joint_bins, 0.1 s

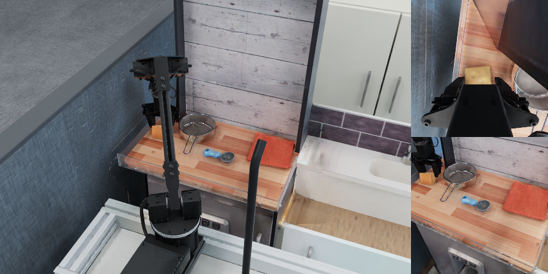R joints 32 35 -4 0 55 21, 341 217 27, 2 1 -100, 20 -98 -1, 42. Camera -516 -294 767, 72 32 -62, 40 -92 -1

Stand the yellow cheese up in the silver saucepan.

128 129 129 128 126 128 208
